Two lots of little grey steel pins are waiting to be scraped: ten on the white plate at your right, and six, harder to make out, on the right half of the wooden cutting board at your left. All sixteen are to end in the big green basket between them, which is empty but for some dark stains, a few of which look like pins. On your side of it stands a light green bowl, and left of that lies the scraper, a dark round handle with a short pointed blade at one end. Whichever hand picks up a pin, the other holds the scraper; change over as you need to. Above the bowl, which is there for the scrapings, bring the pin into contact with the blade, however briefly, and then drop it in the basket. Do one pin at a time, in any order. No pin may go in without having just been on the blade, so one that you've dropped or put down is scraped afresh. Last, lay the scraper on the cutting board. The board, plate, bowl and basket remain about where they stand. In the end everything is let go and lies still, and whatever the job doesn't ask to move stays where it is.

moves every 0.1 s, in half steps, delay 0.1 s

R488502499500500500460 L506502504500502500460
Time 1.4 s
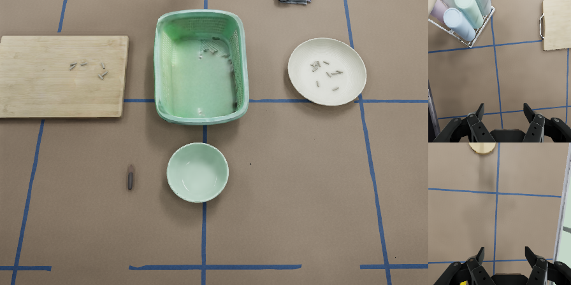C568 R706646316510599490599491506088 L307644307500600491600499491087

R476502499500500500460 L514506507500502500460
R448506497500500500460 L531512514500504500460
R422506496 L545516522502506500490
R386510494502498502460 L568524532502510500460
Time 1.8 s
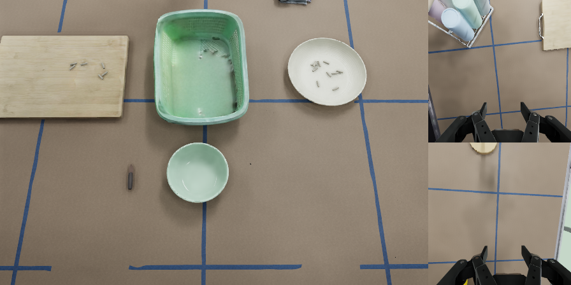C568 R703646316510599490599491505069 L308645308500600491600499490070

R355514492502498502463 L584528539502514500460
R321516488502498504476 L605536550502518498471
R295520487502498504476 L621540557504520498472
R279520484502498504484 L632544561504522498479
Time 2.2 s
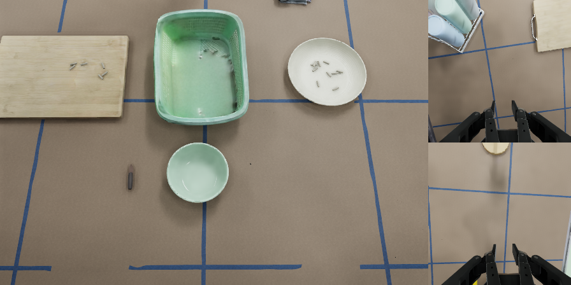C568 R687648315509599491599491506034 L317649312500600492599499485035

R267522483 L638548562504522498492
R263522483502498504500 L642550564504522500500
R259522483 L644550564504522500500
R257522483504498504500 L644550566504522500500
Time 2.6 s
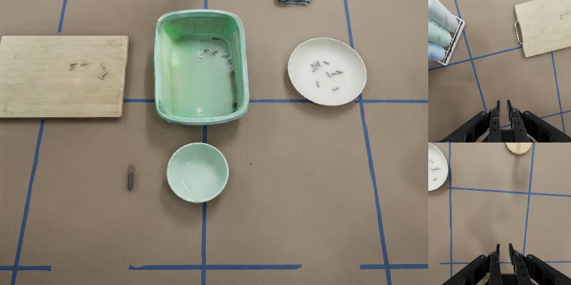C568 R657651313508599492600492506024 L335655321500600494597498475020

R257522481 L644550566504522498500
R257522481 L644550566504522498500
R257522481504498504500 L644550564504522498500
R257522481 L644550564504522500500
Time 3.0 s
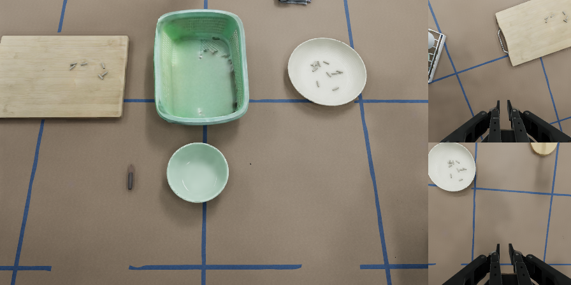C568 R632654312507599493600493507024 L350660327500600495595498467020

R257522481502496504500 L644552564502522500500
R257522481 L644552566502522500500
R257522481502496504500 L646552566502522500500
R257522481 L646550566504522500500
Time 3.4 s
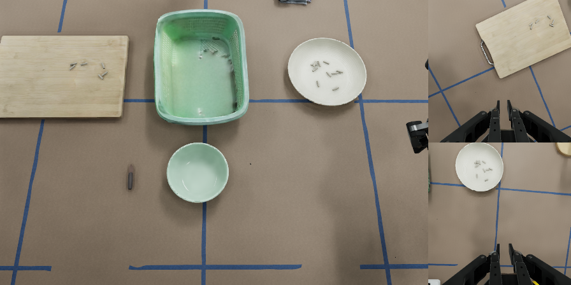C568 R599657310506600494600495508024 L369667336500600496591498458020

R259524481502498504500 L646550566504522500500
R259524481 L646550564504524500500
R257524481504498504500 L644550564504524500500
R257524481 L644550564504524500500
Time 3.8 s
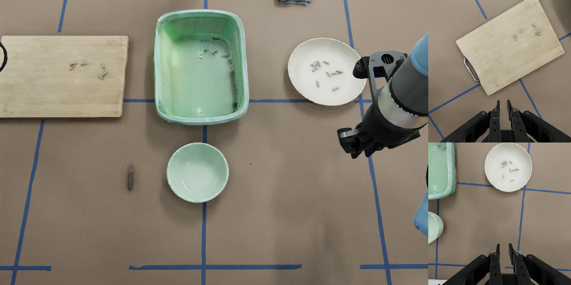C568 R571660308505600495599496509024 L386673344500600497586499450020

R257522481 L644550564504524500500
R257522481502498504500 L638548562504522500500
R259522481 L631544559502520500500
R257522481502498504500 L615538552502518500500
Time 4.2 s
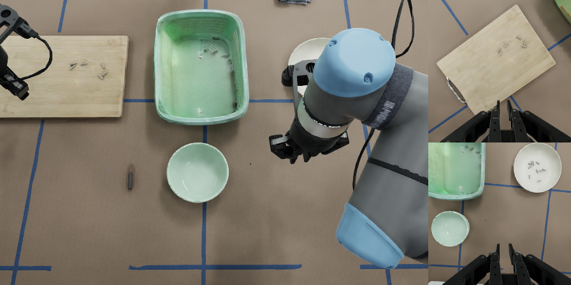C568 R542663306503600497599497510024 L403679352499600499581500442020

R257522481 L601534545502516500500
R257522481 L578526534502512500500
R257522481504498504500 L562520527502510500500
R257522481 L541512518502506500500
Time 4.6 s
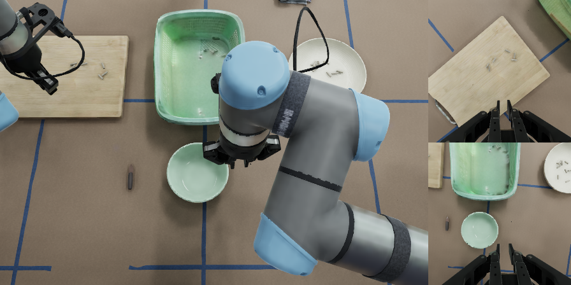C568 R517666304503600497599498510024 L413683356499600500578500437020

R259522481 L527508511
R271528481 L514504507
R281536482502498504500 L508502504
R309552485 L506500502
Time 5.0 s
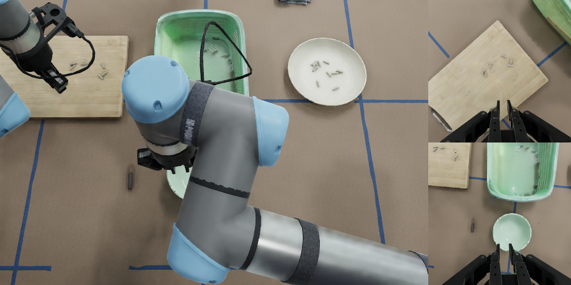C568 R485669302502600499599499511024 L417684358499600500577501436020

R331568485 L504500502
R365582487
R393592490
R425592492
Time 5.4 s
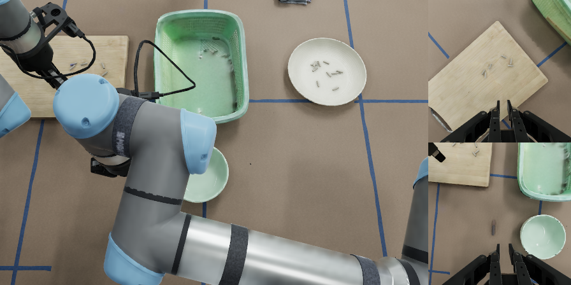C568 R468677301501600499599499511024 L417684358499600500577501436020

R450590495
R468574496
R480560497
R488540497
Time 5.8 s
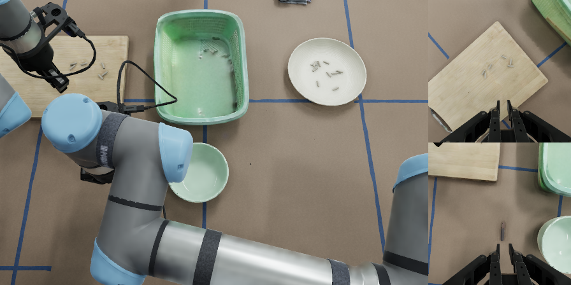C568 R461688300501600499599500511024 L417684358499600500577501436020

R492524498
R494512498
R494504498
R496500498
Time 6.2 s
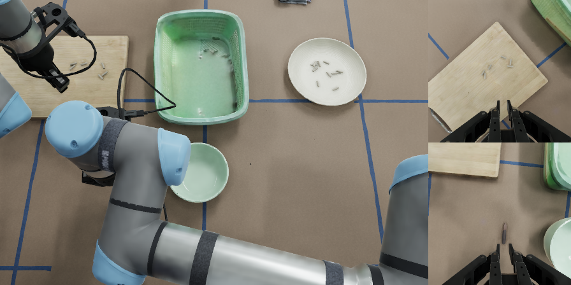C568 R460692300501600499599500511024 L417684358499600500577501436020

R496498498
R496498498
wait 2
R498500502
R498500504502502500500
R498502504502504500500
R500502506502506500500
R500502506500508500500
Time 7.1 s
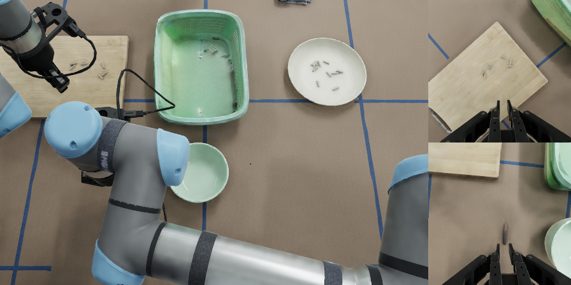C568 R460692301500600500599500510024 L417684358499600500577501436020

R500502506500506500500
R500502506500508500500
R500502508500508500500
R501502510500508500500
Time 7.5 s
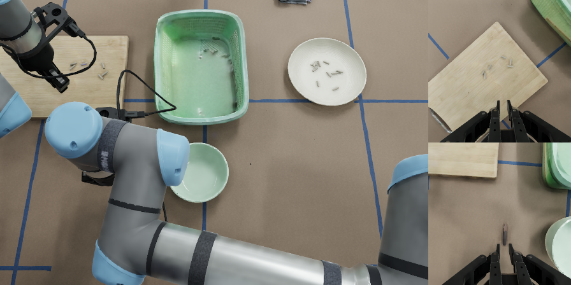C568 R460692301501600500600499508024 L417684358499600500577501436020

R501502510500508500500
R501502510500508500500
R501502510500508500500
R501502512500508502500
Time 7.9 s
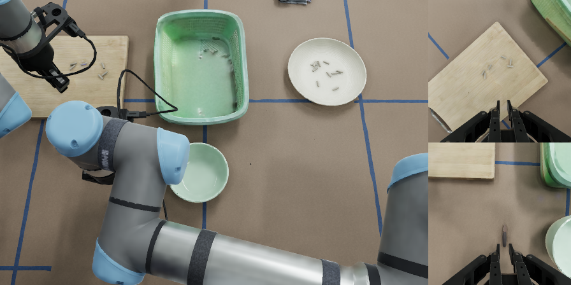C568 R460693302501600500600499505024 L417684358499600500577501436020

R501502510
R500504508
R500506506
R502506506
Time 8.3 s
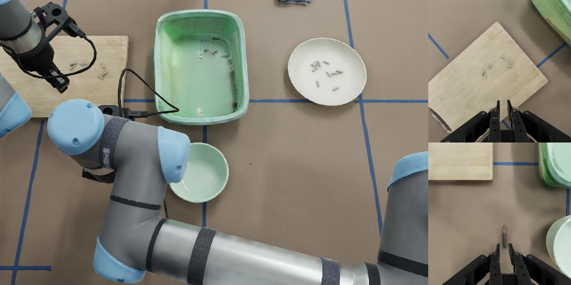C568 R460693302500600500600500502024 L417684358499600500577501436020

R502506506
R502506504
R502506504
R502506504
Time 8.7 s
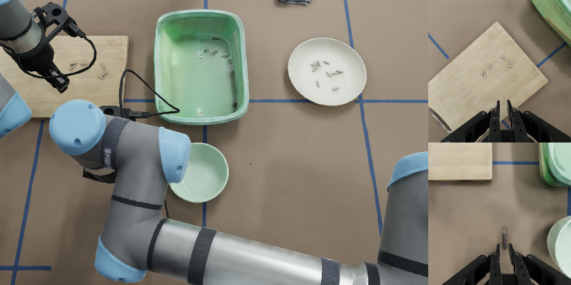C568 R460694302500600500600500502024 L417684358499600500577501436020

R502506504
R502506504
R502506502
R500506502
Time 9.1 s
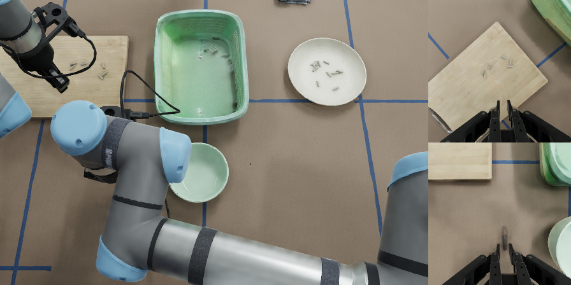C568 R460695303500600500600500502024 L417684358499600500577501436020

R500506502
R500508502
R500506502
R500506502
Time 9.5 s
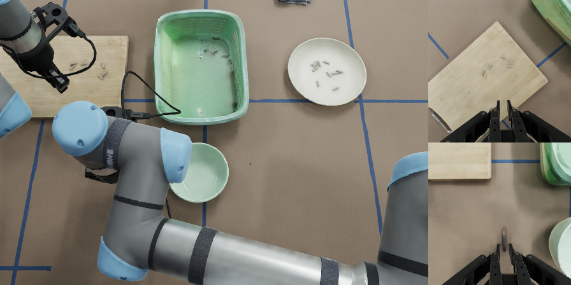C568 R460696303500600500600500502024 L417684358499600500577501436020

R500506500
R500506500
R498506500
R498506500
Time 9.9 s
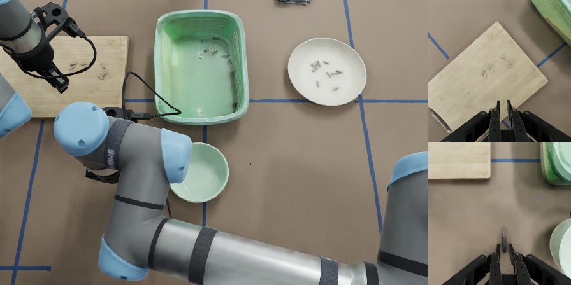C568 R460697303500600500600500502024 L417684358499600500577501436020

R498506500
R498506500
R500506500
R500506500
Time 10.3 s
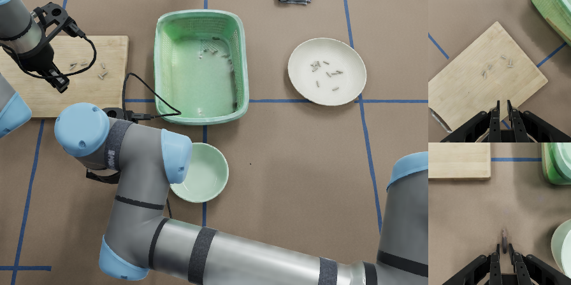C568 R460698303500600500600500502024 L417684358499600500577501436020

R500504500
R500506500
R500506500
R498506500
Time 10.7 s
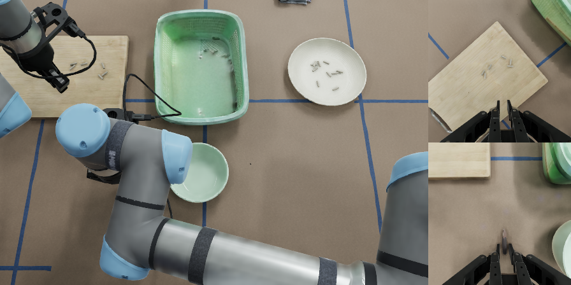C568 R460698303500600500600500502024 L417684358499600500577501436020

R498506500
R498506498
R498506498
R498506498
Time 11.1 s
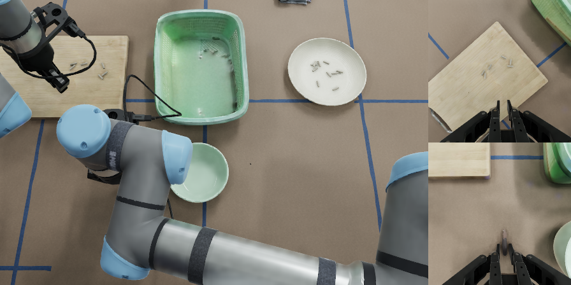C568 R460699303500600500600500502024 L417684358499600500577501436020

R500506500
R500506500
R500506500
R500506500
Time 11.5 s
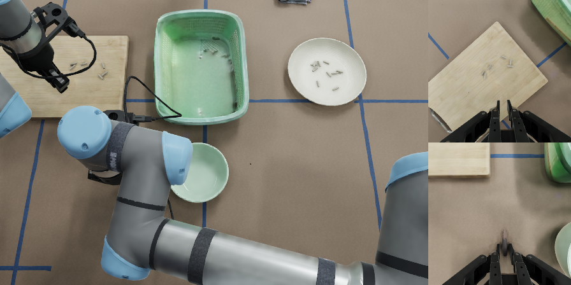C568 R460700303500600500600500502024 L417684358499600500577501436020

R498506500
R498506500
R500500500
R500500500
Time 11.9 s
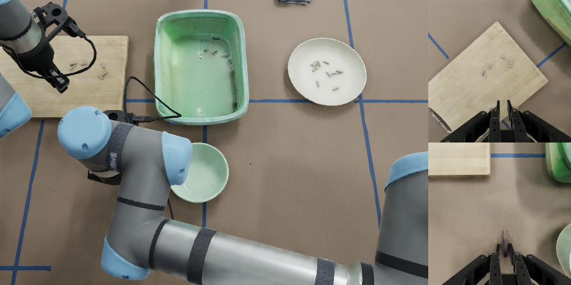C568 R460700303500600500600500502024 L417684358499600500577501436020

R502498500
R502496500
R504494500
R504494500
R504496500
R504498500
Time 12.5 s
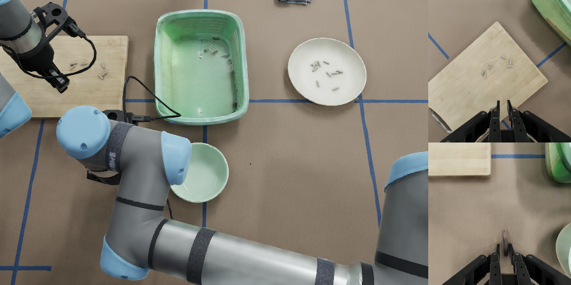C568 R460700303500600500600500502024 L417684358499600500577501436020

hold
R504504500
R504508502
R504508502
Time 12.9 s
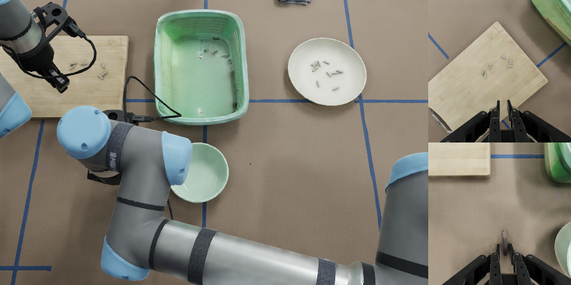C568 R460700303500600500600500502024 L417684358499600500577501436020

R502506502
R502506502
R502504500
hold
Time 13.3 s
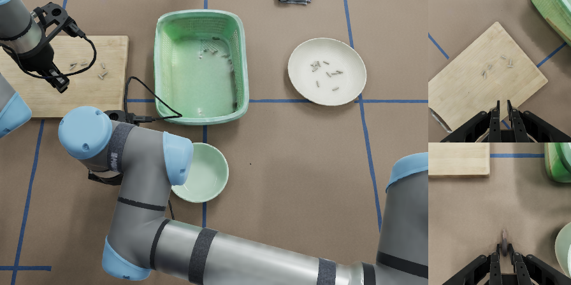C568 R460700303500600500600500502024 L417684358499600500577501436020

hold
R500504500
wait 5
R500500500
hold
hold
hold
R498498498
R498496494
R498496494500500498476
R498496494500500498476
R498496496500500500476
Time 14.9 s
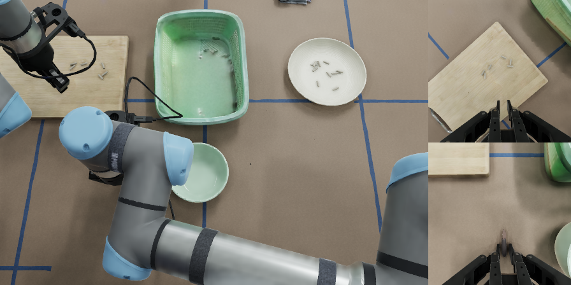C568 R461700303500600500600500502024 L417684358499600500577501436020

R496496496
R496496498500500500488
R496498498500500500489
R498498498500500500489
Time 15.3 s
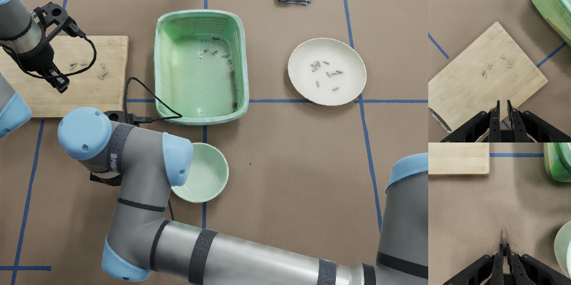C568 R460700302500600500600500502011 L417684358499600500577501436020

R498498498500500500489
R496498498
R496498498
R496498498
R496498498
R496498498
R496498498
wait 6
R502488500 L502500502500500500506
R502476500 L504502502500500500506
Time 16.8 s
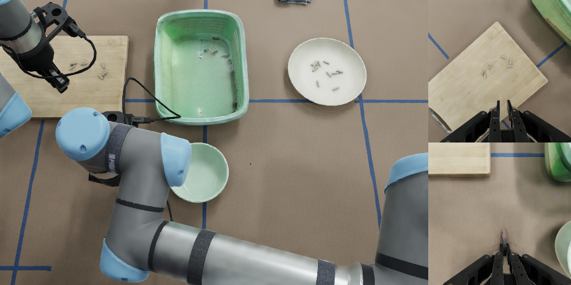C568 R460700302500600500600500502011 L417684358499600500577501436020

R504446502500496502490 L510504507500502500506
R510422501500492504490 L517508511500502500506
R528404506501474514490 L525510517500504498500
R543394510503458524490 L531514518
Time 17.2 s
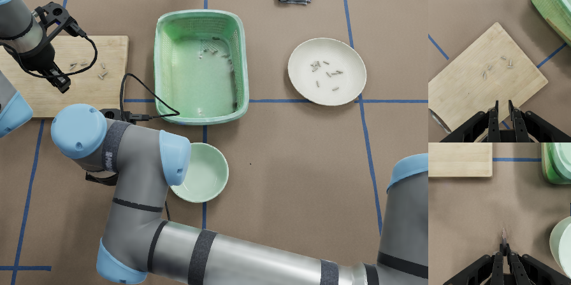C568 R460693302499600500600501504011 L418685359499600500576501435026

R569404512508430540490 L535516520500506500500
R589414513515408551490 L537518522
R607432514523390561490 L539518522498506500500
R621446515534380568490 L539518522500506500500
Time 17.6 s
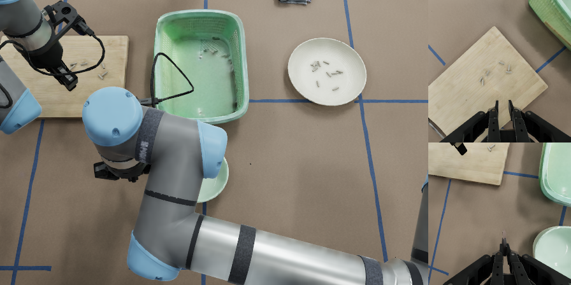C568 R468682303482598500593517533011 L422686361500600500575500434026

R629464515544378574490 L539518522500506500500
R635478517554380577490 L539518522500506500500
R641496516565386581490 L537518524500506500500
R645508516573392582490 L537520524
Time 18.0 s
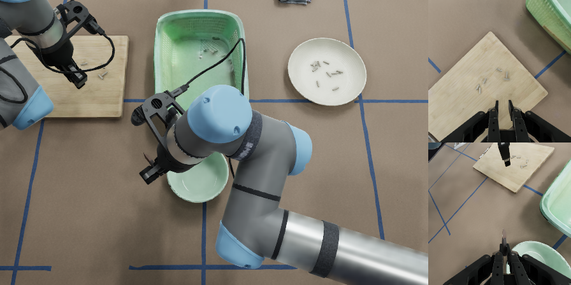C568 R482679305452588500556530577011 L426688364500600500574500432026

R639514514576406578490 L539520524500506500500
R635520513576418572490 L539520524
R613518510565438558490 L537518522500506500500
R593514507553454545490 L535516520
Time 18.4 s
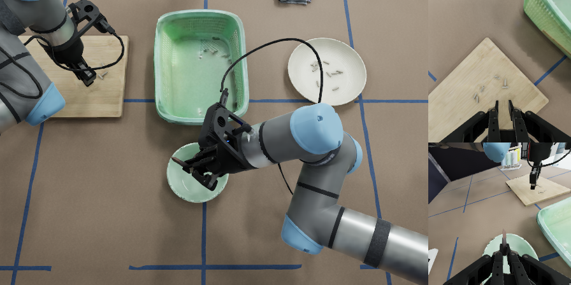C568 R497681307427568501514514598011 L430691367500600500572500431026

R564510504536470530490 L529512516
R540506504521482519490 L523510513
R524502503513490509490 L516506507
R514502503506496504490 L512504503
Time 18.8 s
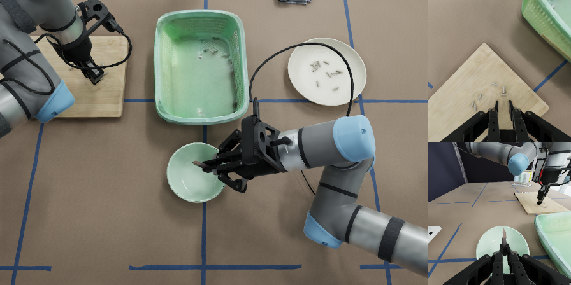C568 R504682307419559500502502600011 L433692369500600500571500430026

R508500504 L508502502
R506500504 L506502500
R504500504 L504502500
R504500504 L504502500
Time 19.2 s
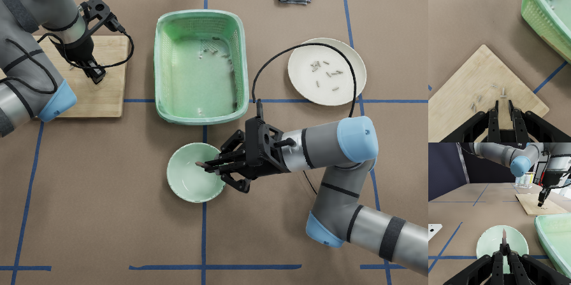C568 R505682307418558500500500600011 L434692369500600500571500430026

R504500502
R504500502
hold
hold
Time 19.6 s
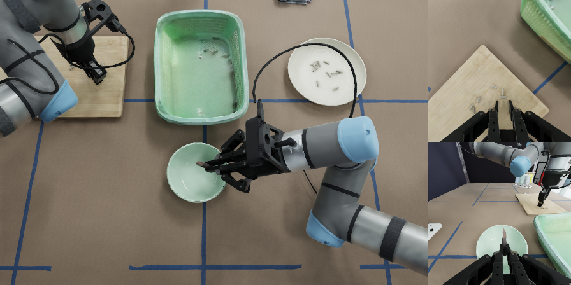C568 R505683307419558500500500600011 L434693369500600500571500430026

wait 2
L500500500
L500502500500498500500
L500504502500496500500
L500506502500492500500
L502508502500492500500
L502508502500492500500
L502508502500492500500
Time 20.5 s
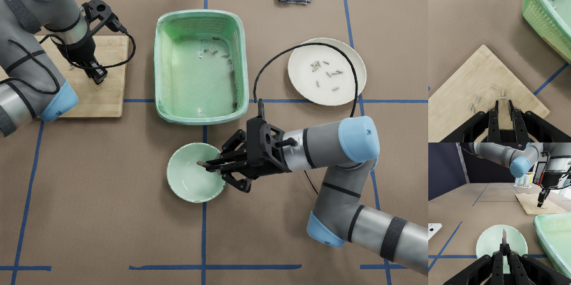C568 R506682308418558500500500600011 L434693369500600500573500432026

L502508502500492500500
L502508502500492500500
L502508502500492500500
L502508502500494500500
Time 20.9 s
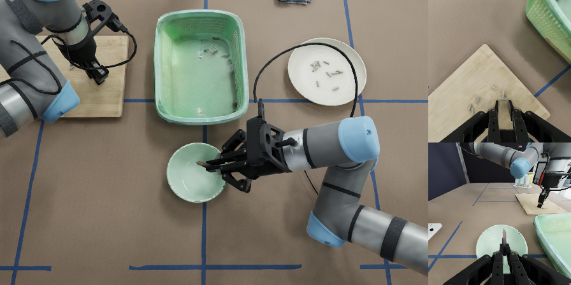C568 R506682308418558500500500600011 L434694370500600500575500434026

L500508502
L500508502
L500508502
L500506500
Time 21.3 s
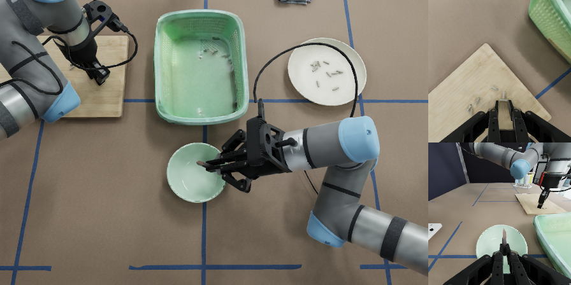C568 R506682308418558500500500600011 L434695370500600500576500435026

L500506500
L500508500
L500500500
hold
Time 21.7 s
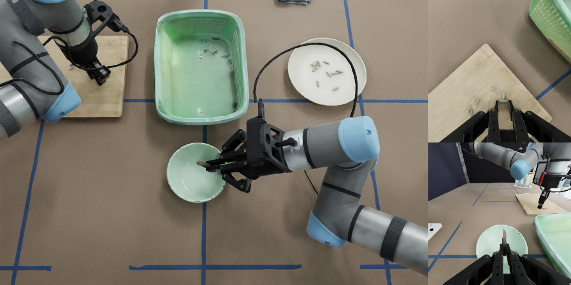C568 R506682308418558500500500600011 L435695370500600500576500435026

L498498498
L498496498
L498496500
L496498500
hold
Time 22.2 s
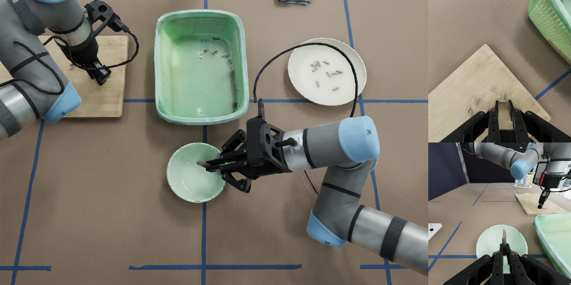C568 R506682308418558500500500600011 L435695370500600500576500435026

L494500500
L492502500
L492502500
L492502500
L492502500
L492500500
L494500500
L494500500
L496498500
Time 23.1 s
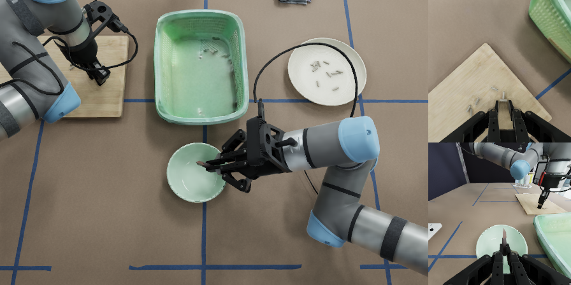C568 R506682308418558500500500600011 L434695370500600500576500435026

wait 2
L500496504
L502494506
L502494506500498500474
L504496506500498500474
L504496506500498500474
L504496504
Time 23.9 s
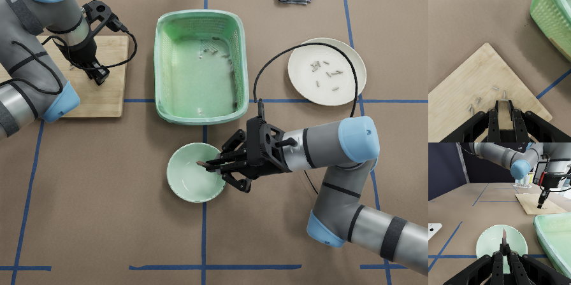C568 R506682308418558500500500600011 L434695370500600500576500435016

L504496504500500500484
L504496504500500500484
L504496504500500500484
L504496504
L504496504
L502496502
L502498502
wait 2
L502488500
L502478498
L513454481500510496490
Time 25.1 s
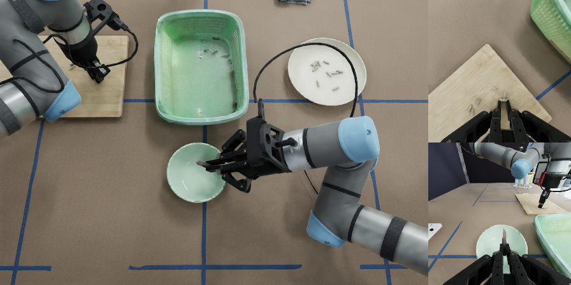C568 R506682308418558500500500600011 L435695371499600500577500436016

L522434465502518492490
L538416428501536484490
L554400397503550478490
L577400366506564472490
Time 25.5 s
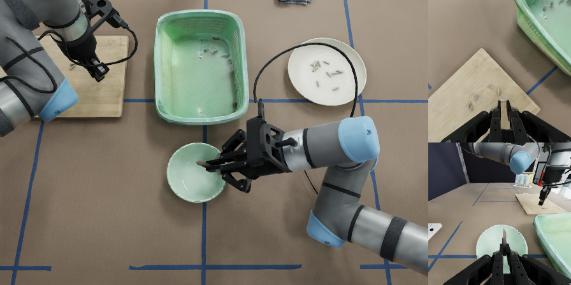C568 R506682308418558500500500600011 L438686366504600500570497429016

L593406343508572465490
L615430325512574459490
L628448321514574455490
L642474318517570449490
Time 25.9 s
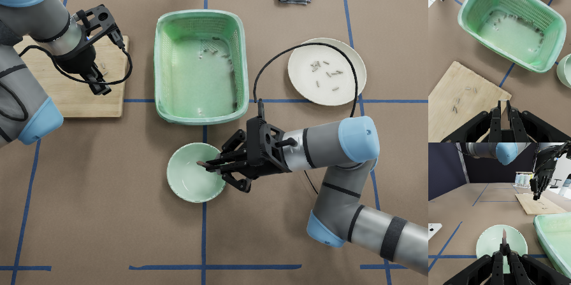C568 R506682308418558500500500600011 L450675348519598501546492411016

L652494317519566445490
L658508323521560445490
L661514327523556445490
L656518345521546451490
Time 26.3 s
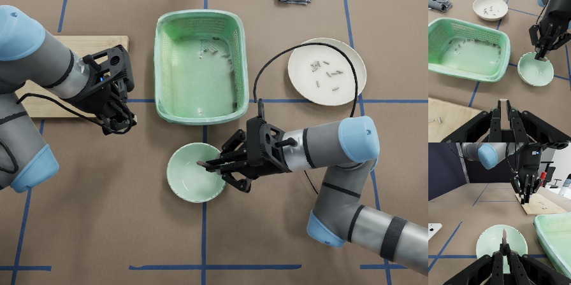C568 R506682308418558500500500600011 L468675327540592501518493402016

L651520361520538457490
L632520395514528469490
L616520419511518479490
L593514447505510488490
